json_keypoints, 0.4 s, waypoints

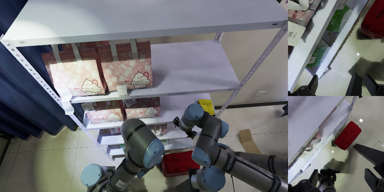R 251 -186 1185, 8 2 -100, -68 -73 -7, 88. L 206 25 789, 30 17 -94, -72 -60 -34, 88. Camera -114 -5 2126, 55 5 -83, 3 -100 -4
{"right": {"points": [241.4, -187.9, 1304.6, 287.4, -146.2, 1188.7, 214.7, -225.2, 1181.4]}, "left": {"points": [170.4, 3.7, 901.5, 167.0, -7.7, 770.5, 244.9, 56.9, 807.0]}}

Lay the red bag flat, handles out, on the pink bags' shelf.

{"right": {"points": [243.5, -215.3, 1276.9, 285.2, -172.8, 1159.7, 207.4, -246.8, 1154.5]}, "left": {"points": [166.3, -3.1, 883.1, 164.9, -14.8, 752.1, 243.1, 48.8, 789.8]}}
